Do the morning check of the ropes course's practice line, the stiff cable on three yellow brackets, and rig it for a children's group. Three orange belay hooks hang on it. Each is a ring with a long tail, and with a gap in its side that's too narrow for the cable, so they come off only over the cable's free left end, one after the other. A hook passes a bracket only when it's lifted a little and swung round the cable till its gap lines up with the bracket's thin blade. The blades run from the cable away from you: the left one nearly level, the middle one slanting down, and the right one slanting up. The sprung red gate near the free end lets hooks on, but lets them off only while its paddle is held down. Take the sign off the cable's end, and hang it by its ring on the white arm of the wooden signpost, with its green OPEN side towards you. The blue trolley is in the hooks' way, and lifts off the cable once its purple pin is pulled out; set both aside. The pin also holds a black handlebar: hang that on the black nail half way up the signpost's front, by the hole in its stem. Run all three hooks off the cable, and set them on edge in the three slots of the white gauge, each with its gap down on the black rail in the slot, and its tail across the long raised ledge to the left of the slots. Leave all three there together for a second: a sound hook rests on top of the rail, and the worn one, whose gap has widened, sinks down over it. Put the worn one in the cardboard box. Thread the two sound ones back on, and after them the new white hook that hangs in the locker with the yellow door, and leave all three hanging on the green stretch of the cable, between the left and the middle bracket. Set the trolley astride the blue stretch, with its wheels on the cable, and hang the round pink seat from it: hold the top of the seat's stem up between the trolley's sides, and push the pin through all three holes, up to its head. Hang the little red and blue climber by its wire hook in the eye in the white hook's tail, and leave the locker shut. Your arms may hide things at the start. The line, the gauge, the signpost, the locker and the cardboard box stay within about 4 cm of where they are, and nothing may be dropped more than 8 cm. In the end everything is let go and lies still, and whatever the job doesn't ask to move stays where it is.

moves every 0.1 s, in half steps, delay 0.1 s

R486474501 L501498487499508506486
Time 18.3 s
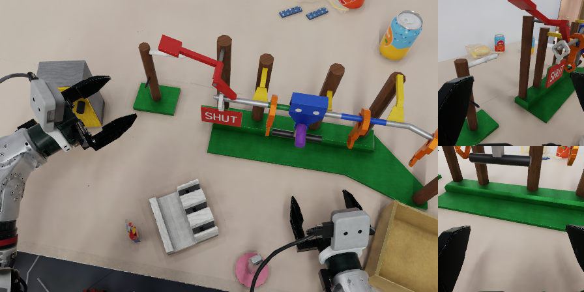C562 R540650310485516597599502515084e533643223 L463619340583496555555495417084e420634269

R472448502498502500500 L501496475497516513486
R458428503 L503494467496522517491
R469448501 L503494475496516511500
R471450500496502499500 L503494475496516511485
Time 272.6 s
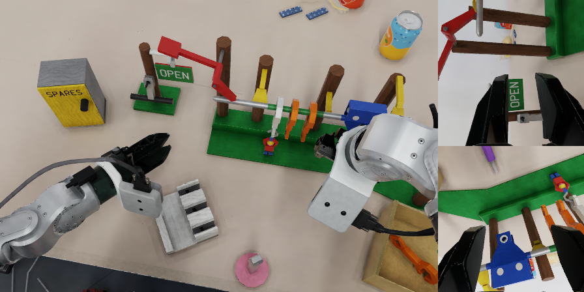C562 R538621310501597526415487552056e550576254 L480631326571523567495596472023e408616271

R458526456469522525494e505510503
R457526454469522525500
R458524456469522525495
R456520456469522525500
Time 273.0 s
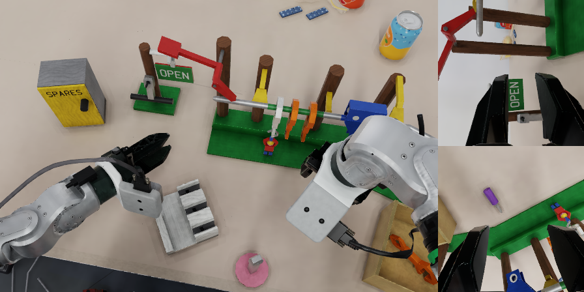C562 R532625303491599511424486563050e551577254 L480631326571523567495596472023e408616271

R460526456467522526495
R459528454467522526500
R459526454467522526494
R459524454467522526500
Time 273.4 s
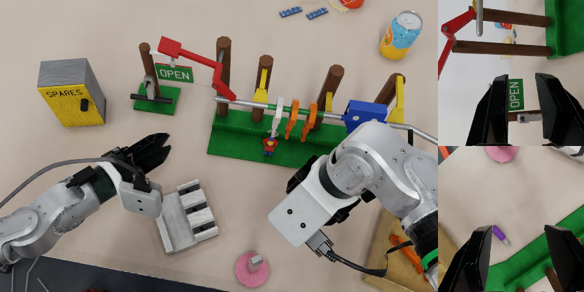C562 R526629296478597495435489576044e551578254 L480631326571523567495596472023e408616271

R462524457468522523495
R467520462474518520500
R473516469477516517500
R481510480487510513500
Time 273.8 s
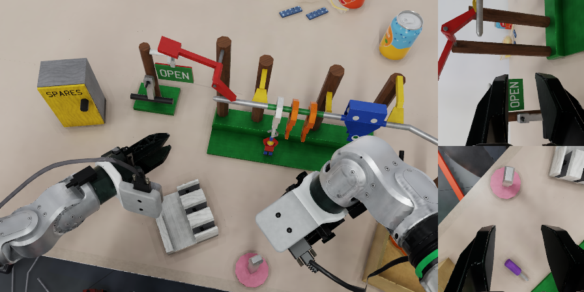C562 R521632290466592483446495584040e552579254 L480631326571523567495596472023e408616271

R484510483488508511500
R484508485490506508500e497496503
R484510483488506509500e497496503
R486510483488506509500
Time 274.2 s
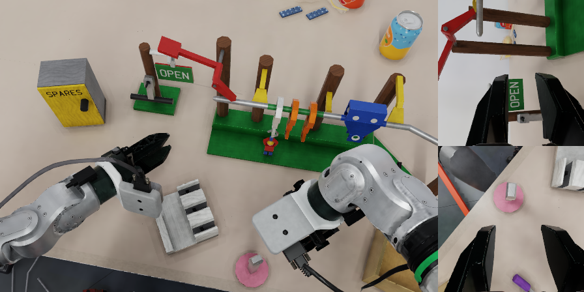C562 R519634288461590480450498587040e552579254 L480631326571523567495596472023e408616271

R484510481488506511500
R484508483488506511500
R487506487492506508500
R492504492495504505500
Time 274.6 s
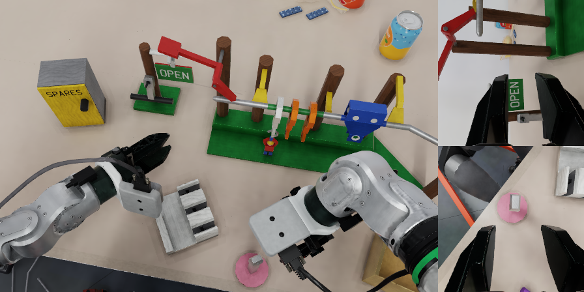C562 R517635286456587476453501588040e552579254 L480631326571523567495596472023e408616271

R494504493
R495502497
R497502497
R497502497
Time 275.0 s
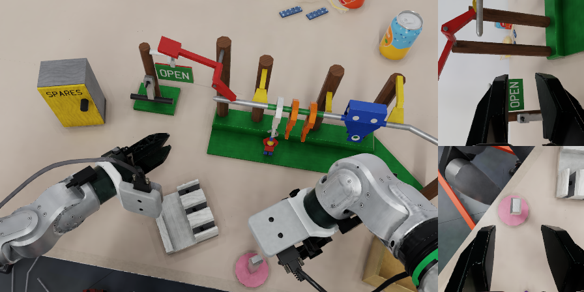C562 R517635285456586476454501589040e552579254 L480631326571523567495596472023e408616271

R497502497
R497500497
hold
hold
hold
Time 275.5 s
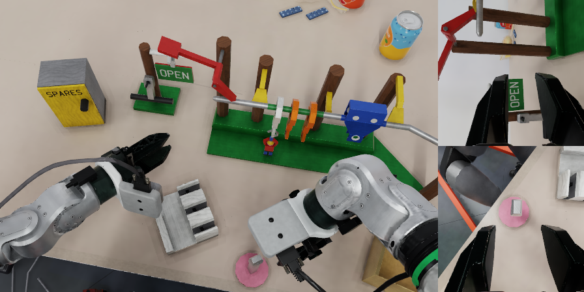C562 R517635285455586476454501589040e552580254 L480631326571523567495596472023e408616271

hold
R491516496
R484528493500502500500
R484534491
R486530493500502498500
R491522496
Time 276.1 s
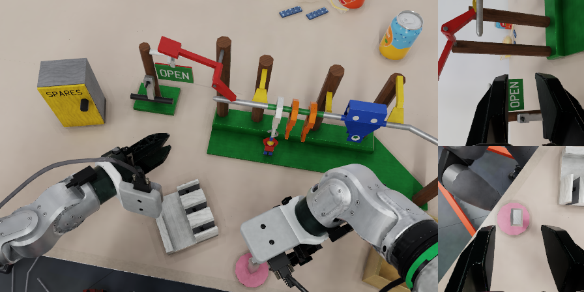C562 R513640284453585476455501590040e552581255 L480631326571523567495596472023e408616271

R493518495
R495516497
R495518495
R495518497
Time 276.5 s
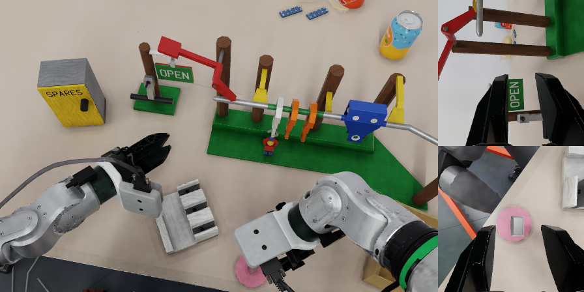C562 R512643283453585476456501590040e552581256 L480631326571523567495596472023e408616271

R495518495
R495514497
R498508498
R500506500
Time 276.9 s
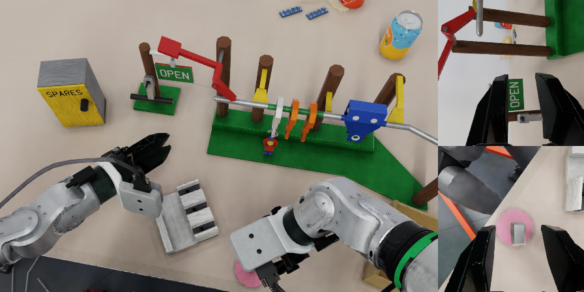C562 R511644283453585476456501590040e552582257 L480631326571523567495596472023e408616271

R502504500
R502504500
R504502499
hold
hold
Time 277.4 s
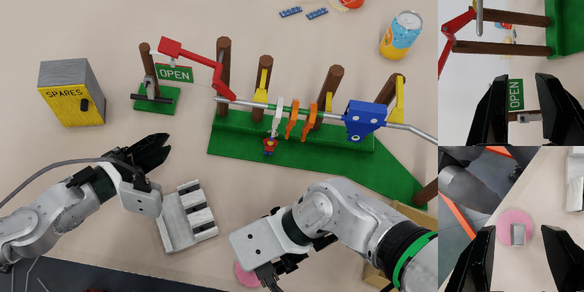C562 R511645283454585476456501590040e552582257 L480631326571523567495596472023e408616271

hold
hold
hold
R500500500500502500460 L516502488508510500500
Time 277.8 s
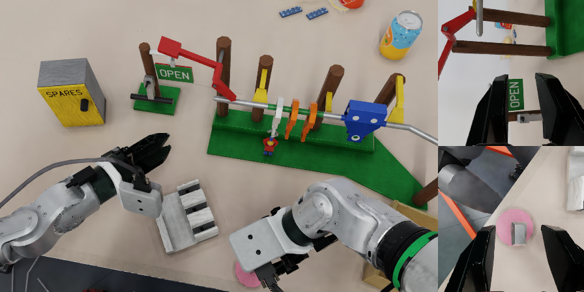C562 R511645283454586476455501590033e552582257 L481631326571523566495596473023e408616271

R500500500500502500460 L533502474519518502500
R499472506500504502475 L548504465527526502500
R500444510502508502489 L551506460527528502500
R498432527503524505489 L551508460527528502500
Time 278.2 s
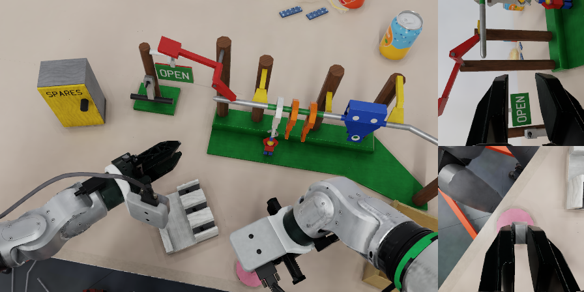C562 R512639284453586479459500591012e552580255 L488631321580514559491599487023e410619272

R496440540504536509489 L550508458528528504500
R499450549503544512490 L550508458528528504500
R502452555505546511490 L550508456528528504500
R500450557506546511490 L550510456525528503500
